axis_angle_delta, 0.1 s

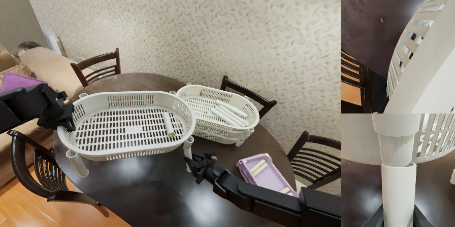R 384 -248 218, 80 55 -25, 57 -82 0, 26. L 504 190 274, 3 -25 -97, 8 -96 26, 11. Camera 103 -52 776, 67 -20 -71, -15 -98 14

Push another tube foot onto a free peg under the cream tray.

right position: 0.5 0.5 0.9; rotation: 0.64 -0.70 0.31 0.9; gripper: 0.0
left position: 0.0 0.0 0.0; rotation: 0.21 -0.69 0.70 0.1; gripper: 0.0
